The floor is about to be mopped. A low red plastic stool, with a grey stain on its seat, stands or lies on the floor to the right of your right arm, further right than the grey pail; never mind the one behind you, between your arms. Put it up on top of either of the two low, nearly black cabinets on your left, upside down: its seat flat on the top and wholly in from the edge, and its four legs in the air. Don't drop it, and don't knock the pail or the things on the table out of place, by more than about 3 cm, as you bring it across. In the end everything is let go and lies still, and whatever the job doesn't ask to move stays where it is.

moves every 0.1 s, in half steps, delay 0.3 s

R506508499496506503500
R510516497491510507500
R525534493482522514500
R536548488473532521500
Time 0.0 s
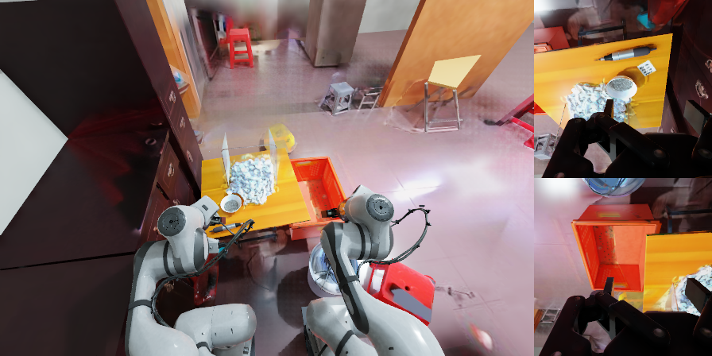C551 R567694359498589546401503490089e562646209 L437693350498588547400498498089e458648202

R551564482462546532500
R559574477453558539500
R563576475448566544500
R563574475446568544500
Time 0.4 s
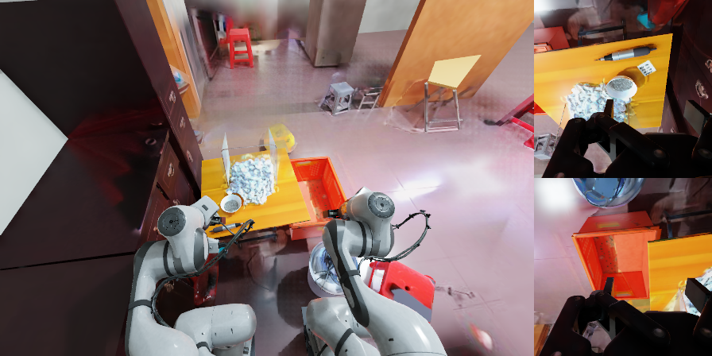C551 R570701357496592538400494503089e560642214 L437693350498588547400498498089e458648202

R561572475444570546500
R560572473444570546500
R560570471446572546500
R558568469446572544500
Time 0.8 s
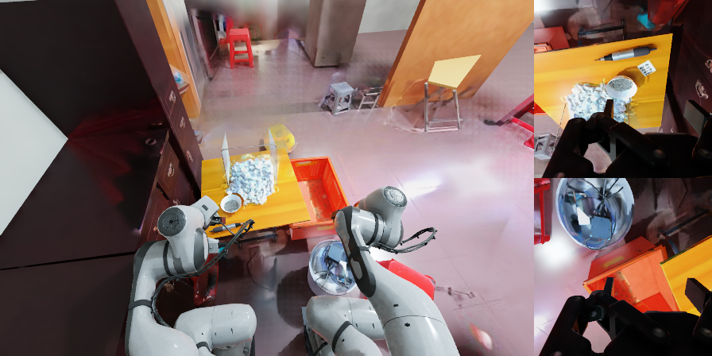C551 R579714352484597518410478539089e558633225 L437693350498588547400498498089e458648202

R556566467448572544500
R555564464448572544500
R553562462448574546500
R553560460450574546500
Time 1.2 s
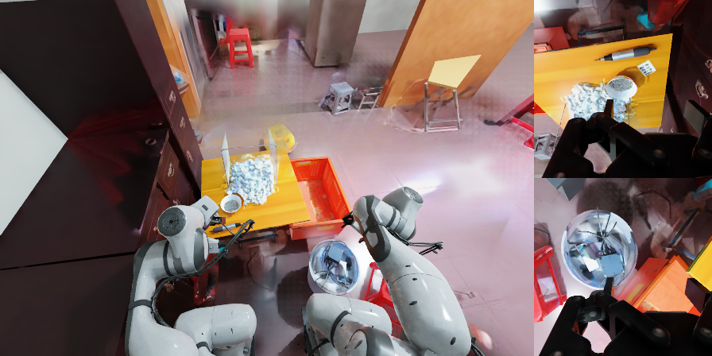C551 R588726346466594502436475573089e560625242 L437693350498588547400498498089e458648202

R555558458452576547500
R556556456452576547500
R556554454454576547500
R556554454456576545500
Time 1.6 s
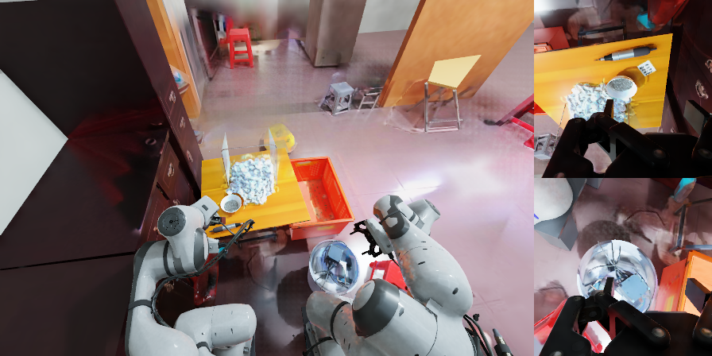C551 R594736339448586498468483593089e565622256 L437693350498588547400498498089e458648202

R558554455458578545500
R560554455458578545500
R560554453462580546500
R562554453464580546500
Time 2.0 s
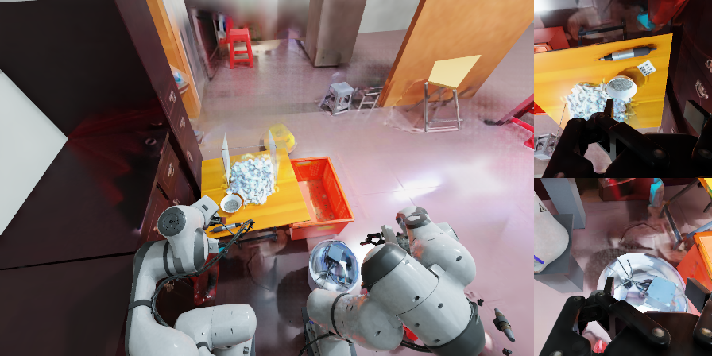C551 R602747330429571507513503599089e574622274 L437693350498588547400498498089e458648202

R564556451466582546500
R565556449468582547500
R565560447472582547500
R565562447476582547500
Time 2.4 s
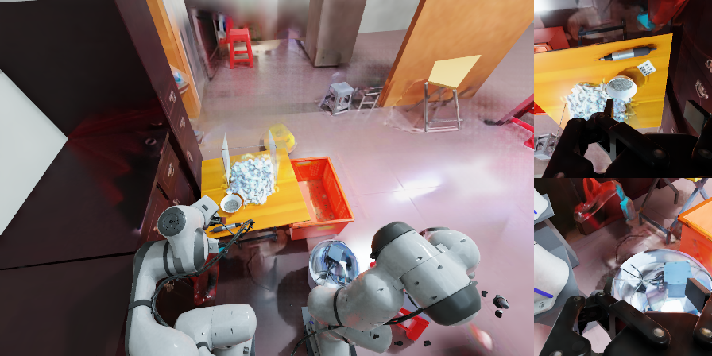C551 R610756321423557527548526584089e586627287 L437693350498588547400498498089e458648202

R567566448482584548500
R567568446484584546500
R569572444488584547500
R569574444492584547500
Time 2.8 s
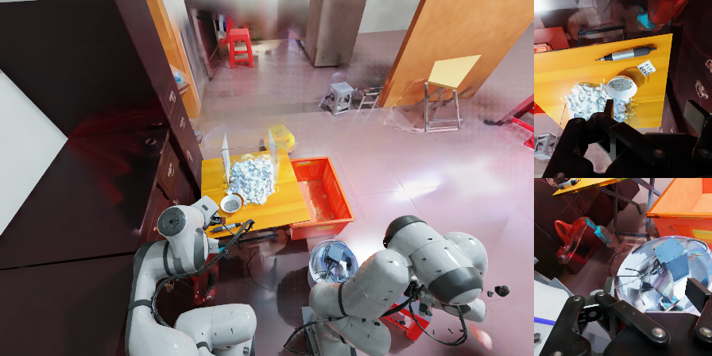C551 R618766313429546553570547553089e601637295 L437693350498588547400498498089e458648202

R569578446496584548500
R569582446500584548500
R569586446504582549500
R569588444506582549500
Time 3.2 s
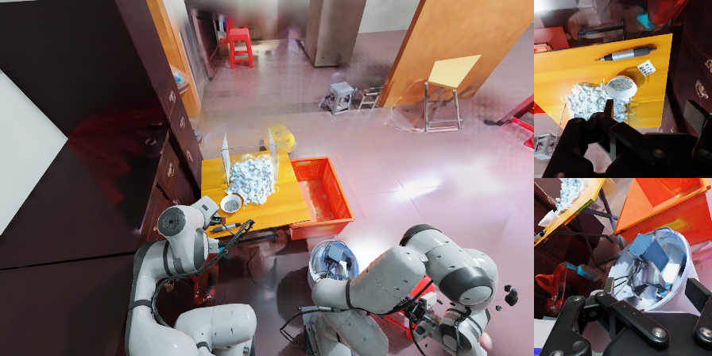C551 R625776304447538575575563522089e615649294 L437693350498588547400498498089e458648202

R571590444512582548500
R573592442514582548500
R573594442521582547500
R574594440525582545500
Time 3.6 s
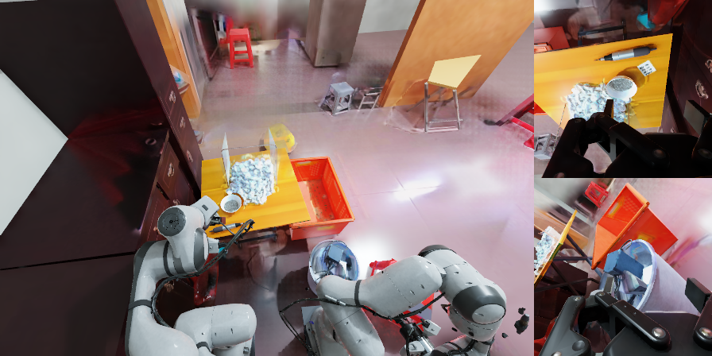C551 R635791294480529594559580488089e631667283 L437693350498588547400498498089e458648202

R573596442529582544500
R574596440533582540500
R571592444536578537500
R569586448538574533500
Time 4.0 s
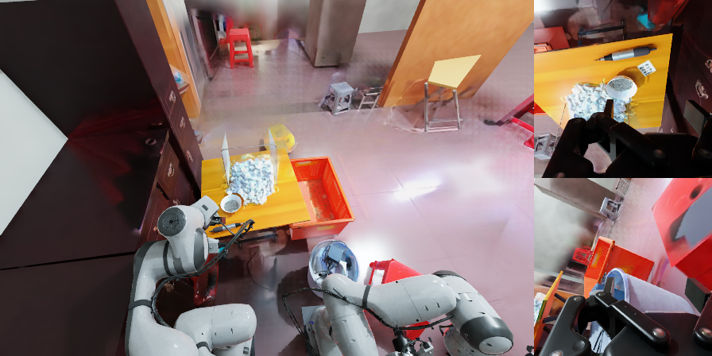C551 R643804286512523597535590475089e638681270 L437693350498588547400498498089e458648202

R562574455535562524500
R557562463534554520500
R548544472527540513500
R541530479523532509500
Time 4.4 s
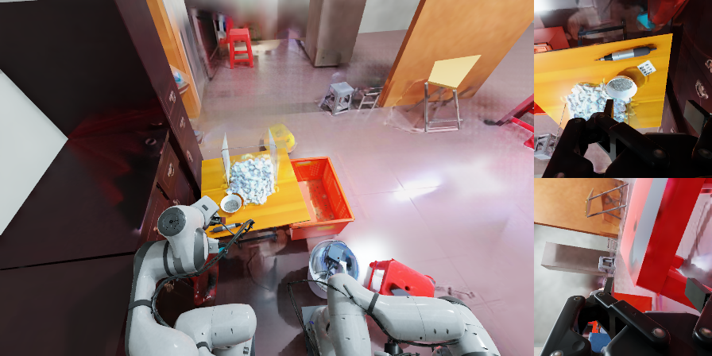C551 R652820277549514586505598481089e639698254 L437693350498588547400498498089e458648202

R532514486515520506500
R526502489512512503500
R519496492508508501500
R517494494506506499500
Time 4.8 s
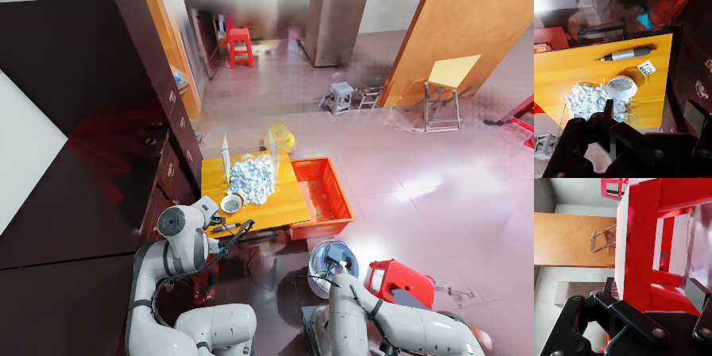C551 R656826274562510578497599490089e637706247 L437693350498588547400498498089e458648202

R515494494506506499500
R515494494506506499500
R513494494506506501500
R513494494506506501500
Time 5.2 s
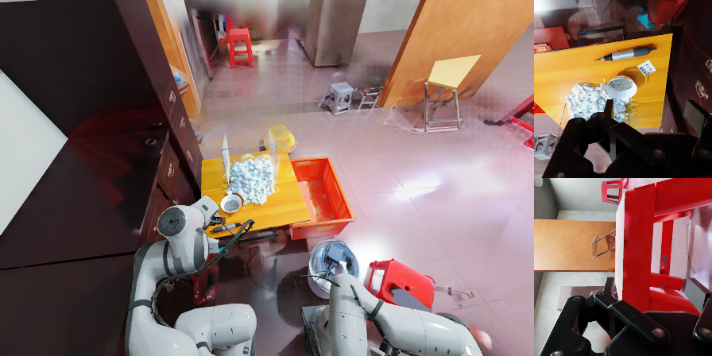C551 R657826274563509577496600492089e637707246 L437693350498588547400498498089e458648202

R513496494506506501500
R513496494504506498500
R513496494504506498500
R513496494504506498500
R513496494504506498500
R513496494504506498500
R511496495504504500500
R506496497
R502498498
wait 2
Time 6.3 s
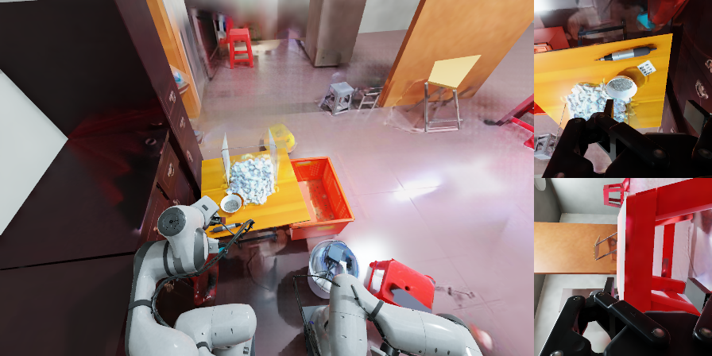C551 R658826273564508576496600493089e637707245 L437693350498588547400498498089e458648202

hold
R511500509
R520502521
R539506543502502500500
R555510563
R563514576
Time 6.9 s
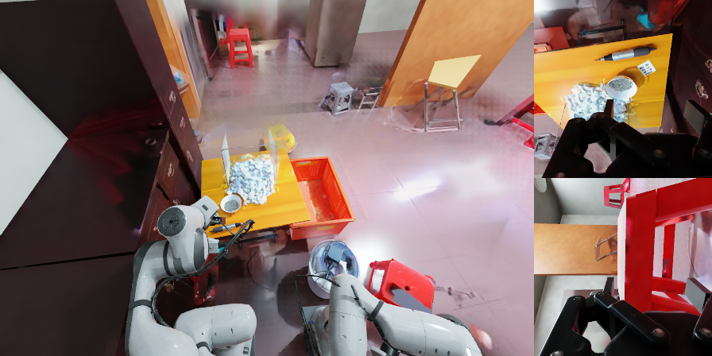C551 R659826274565507576496600494089e637707245 L437693350498588547400498498089e458648202

R566516585496498503500
R559514578493496505500
R552512569493494505500
R538508551493494505500
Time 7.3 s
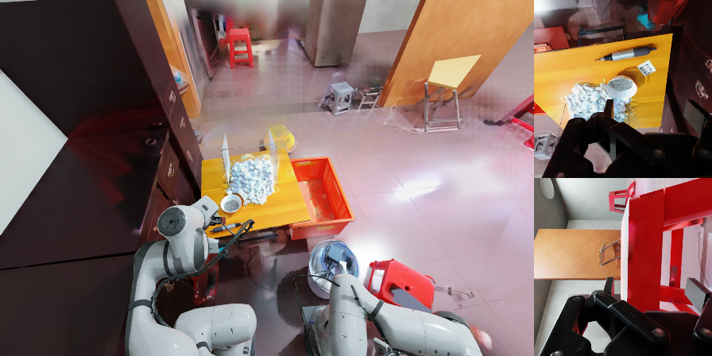C551 R668827283567503574498600497089e638707248 L437693350498588547400498498089e458648202

R528506536493496505500
R514506520493496505500
R505506511493496505500
R499506506493496505500
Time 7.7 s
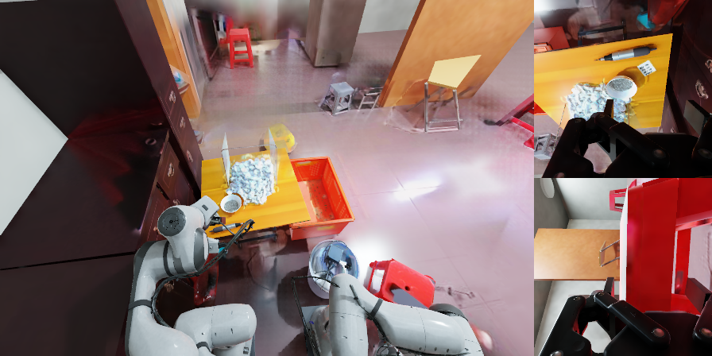C551 R675827291567503575498600497089e639707252 L437693350498588547400498498089e458648202

R499506506493496505500
R499506506493496505500
R499506506491496505500
R499506506491496505500
R499506506493496505500
R497504506493496505500
R497504508493496505500
R497504508493496505500
R497504508493496505500
R497504508493496505500
R497504508493496505460
R499502508493496505460
R499498508496496503460
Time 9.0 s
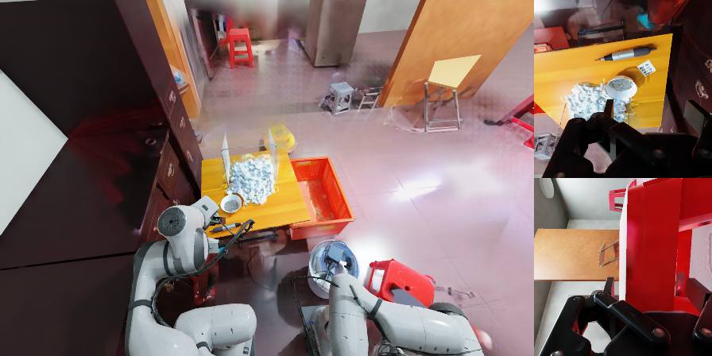C551 R676828292567504574498600497089e639707253 L437693350498588547400498498089e458648202

R497496506498498502460
R494500501498500502460
R492510501496498503460
R490514501496500503460
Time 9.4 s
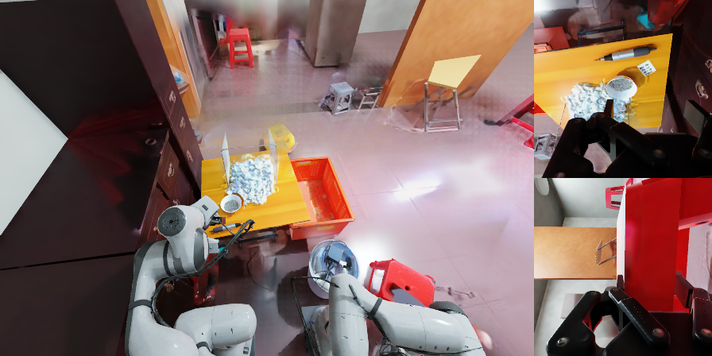C551 R677827293566505575497600495055e639705253 L437693350498588547400498498089e458648202

R490514499496500503460
R490514499496500503460
R490514499
R490514499
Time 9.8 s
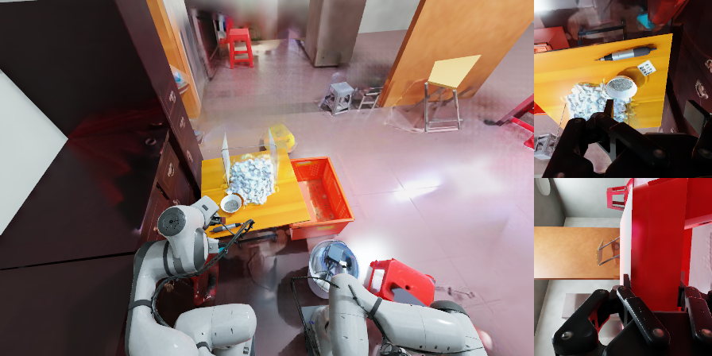C551 R677826293566505575497600495052e639704254 L437693350498588547400498498089e458648202

R490514499
R490514499
R490514499
R490514499
R492514499
R492514499
R492514497
R492514497
R492514497
R492514497
R492514497
R492514497
R492514497
R492514497
R492514497
R498504502498494502490
R501496506498488502490
R512474518496476502490
R523454527496464500490
R535422541494448499490
R544396552492434497490
R546366568487420494490
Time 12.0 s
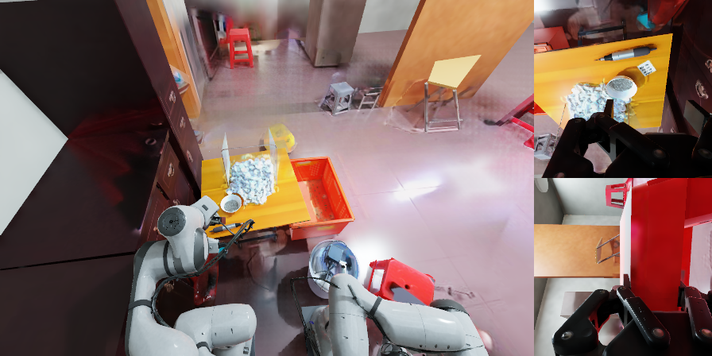C551 R677826295562507578497600493052e639701256 L437693350498588547400498498089e458648202

R547340578483410492490
R544316588475404487490
R541298594474402483490
R533290595470402478490
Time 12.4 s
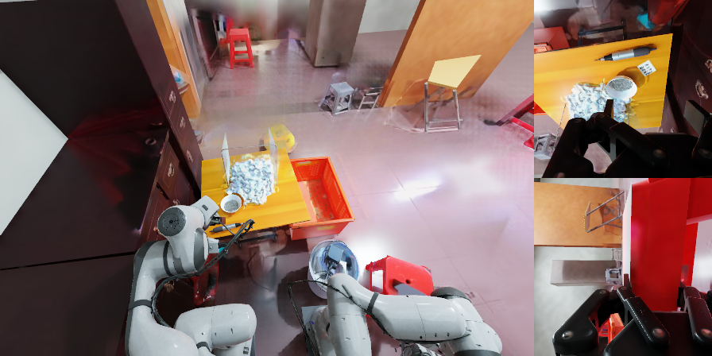C551 R683817301534519592499598480051e639689265 L437693350498588547400498498089e458648202

R523288591467404476490
R508300584465406472490
R499310578464408467490
R487324575468408464490
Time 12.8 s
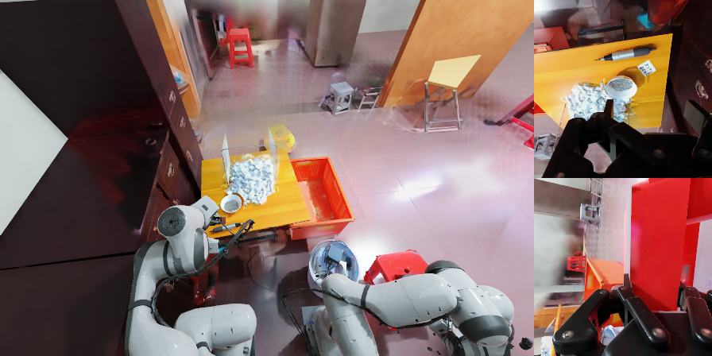C551 R690798314491542590523589461051e633672281 L437693350498588547400498498089e458648202

R479336572468408462490
R471346569475406459490
R468356565479404457490
R464360564485400456490
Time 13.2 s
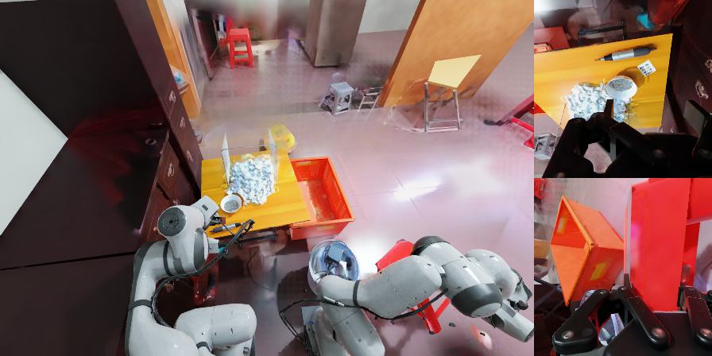C551 R692780325469564570554573458051e624659292 L437693350498588547400498498089e458648202

R462364562491398457490
R460366562497396457490
R461368560501394460490
R456368561509394463490 L508494503502504502500
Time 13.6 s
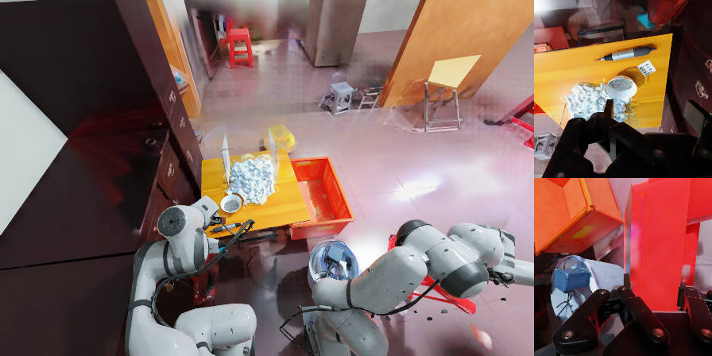C551 R690765338462583542585549481051e613649301 L437693350498588547400498498089e458648202

R452366563512392465490 L514488504501510506500
R446364564520392468490 L531474508503520512500
R440362563524392471490 L547460512504530517500
R430360560531392474490 L567442514507542525500
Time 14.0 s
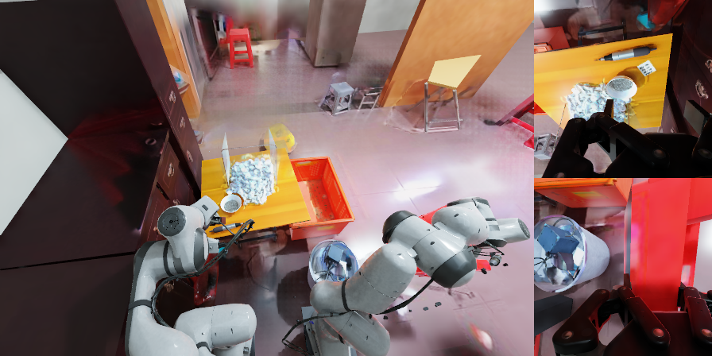C551 R685750354469593521591523533051e601641304 L437693350498588547400498499089e457648202

R421362555533394476490 L579430512509550529500
R404366547539394479490 L588424509510556533500
R392370539540394483490 L590422503510558535500
R375376533544396487490 L591424497512558536500
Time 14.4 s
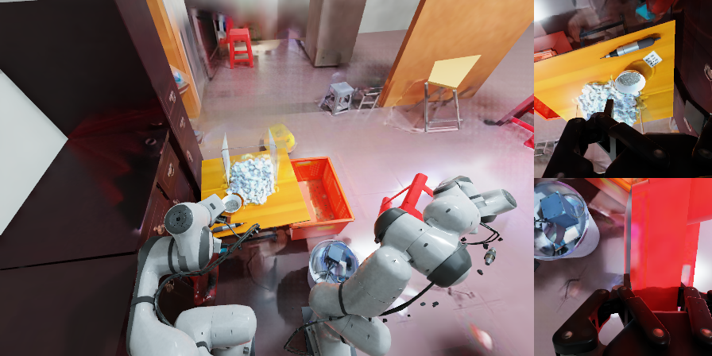C551 R678737367474595519569504572051e594636302 L444688352498587549401490513089e455648202

R361382530547396492490 L592424493512558538500
R340390525552400500490 L592426487512558538500
R324394521558402507490 L592428485512558538500
R303402512560404517490 L593428481512556538500
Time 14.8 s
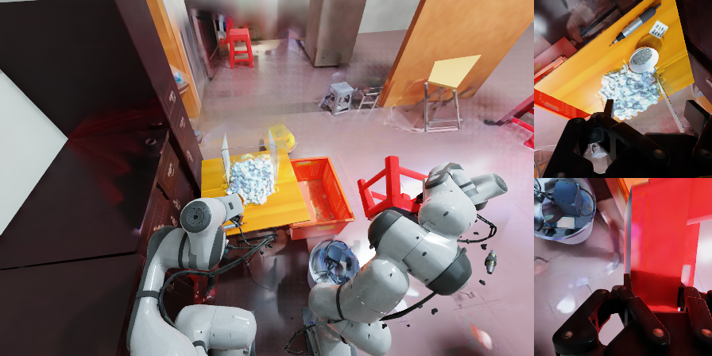C551 R662722380473592526518478596051e586630296 L460675355499582557414470542089e446648202

R292406505564408524490 L593430479514556538500
R281408498564414534490 L593432477514556538500
R275410495566418540490 L594434475514556538500
R271408490569424547490 L594436473516556538500
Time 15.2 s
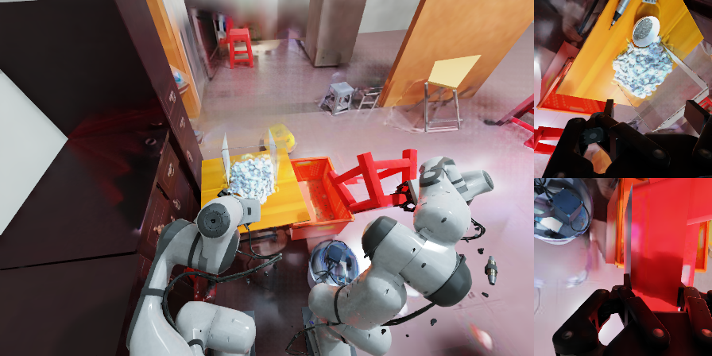C551 R637715387455582535477452585051e579626290 L475665354503578563437453561089e439649203

R270406488570428551490 L594436471516556538500
R269402480570434557490 L594438469516556538500
R267398474569438563490 L596438469517556538500
R276398467566444566490 L591442467518554536500
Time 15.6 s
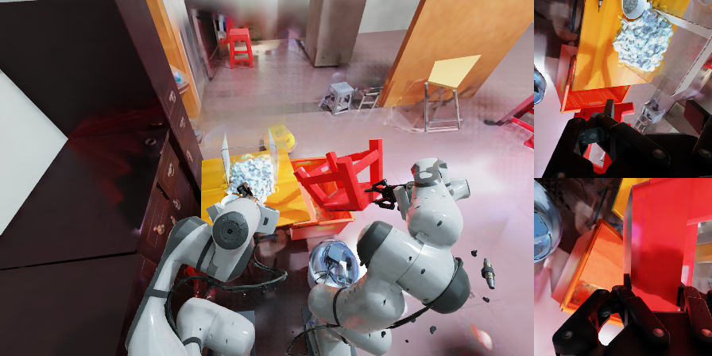C551 R609711390432564536463428559051e576624287 L488657350507573568462440570089e433649205

R287398460562448568490 L587444466518550534500
R320404456553456563490 L574452469517544528500
R350410456543464560490 L562458471515538524500
R394416461534472550490 L547468479514530520500
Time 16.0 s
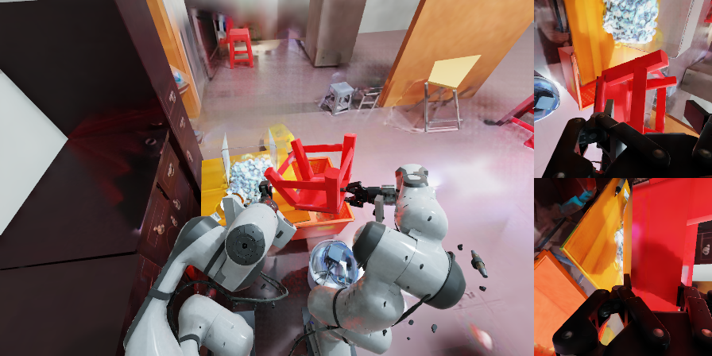C551 R574707390410533528473407526051e573624289 L502648345515569571493429570089e427648208

R426416465529478544490 L536474486512522516500
R463416473522482535490 L523482495509514509500
R487414478519486528490 L514486500505508507500
R500412482517488524490 L510490503503506504500
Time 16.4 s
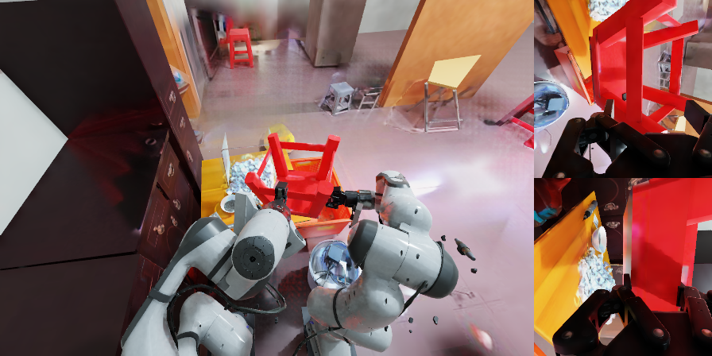C551 R551706386402511518491401508051e572624292 L511643340521566572513425565089e423647211

R504412482515490522490 L508490503503504504500
R504412480513488522490 L508492503503504504500
R504414480513488522490 L508492503
R504414480513488522490 L508492503
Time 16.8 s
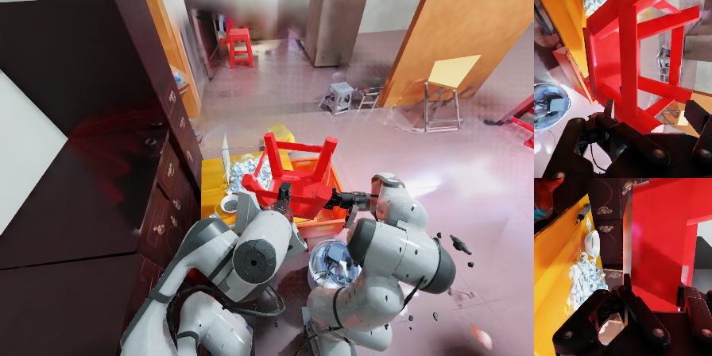C551 R547706385402506516494400505051e572625293 L512642339522565573517424563089e422647211

R504414480513488522490 L508492503
R504414480513488522490 L508492503
R504414480513488522490 L506494503
R505418478512488520490 L504496502
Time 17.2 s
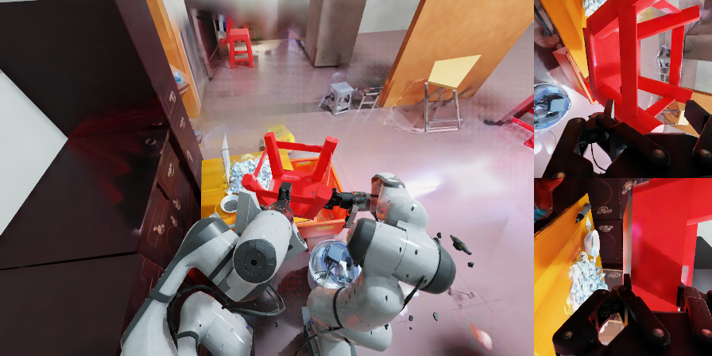C551 R547706385402506516494400505051e572625293 L512642339522565573518424563089e422647212

R501430478510488517490
R493446475506488515490
R485456474504488515490
R481460472502488514490
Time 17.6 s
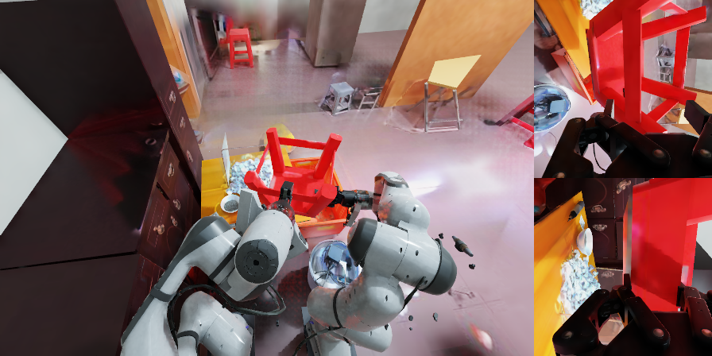C551 R549701386401503516497400501051e573625293 L513641340522565573519424562089e422646212

R481462474502488514490
R483462474502488514490
R483462474502488514490
R483462474502488514490
R483462474502488514490
R483462474502488514490
R485466476503490512490
R488474482501492508490
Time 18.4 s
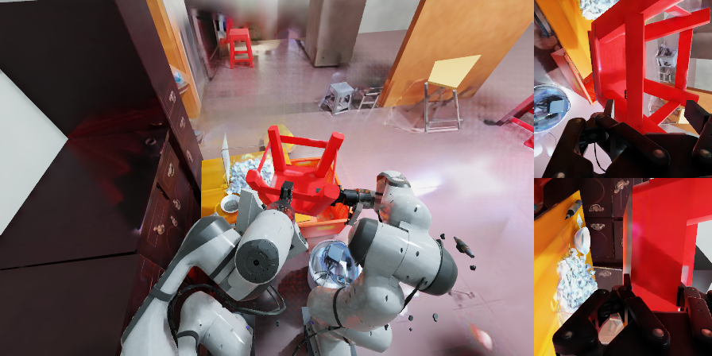C551 R549699386401502516498400500051e573625293 L513641340522564573519424562089e422646212

R493482489501496506490
R495486491
R495488491
R495488491
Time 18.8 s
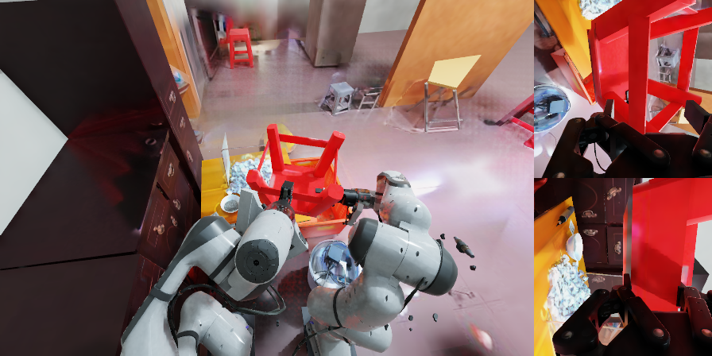C551 R548696384401498513502400499051e573625293 L513641340522564573519424562089e422646212

R495488491
R495488491
R495488489
R497490492
R497494494
R498496496
R498496496
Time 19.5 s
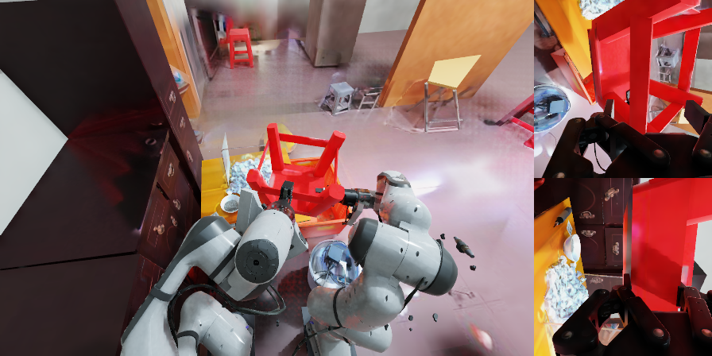C551 R548696384401496512504400499051e573625293 L513641340522564573519424562089e422646212

R498496496
R498496496
R498496496
R498498496
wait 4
